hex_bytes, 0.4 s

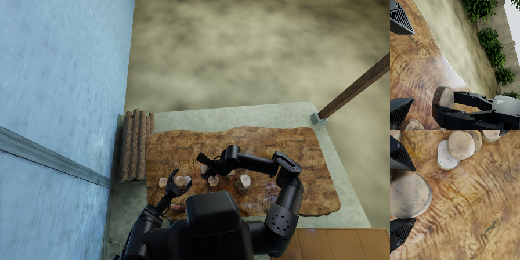R 72 1176 288, -27 95 17, 52 -1 86, 72. L -55 1156 259, 51 35 79, 75 26 -60, 95. Camera 1310, 0 90 44, 100 0 0

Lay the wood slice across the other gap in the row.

B6783B7147A29F28F073BAFF7E09888F97F09BF138
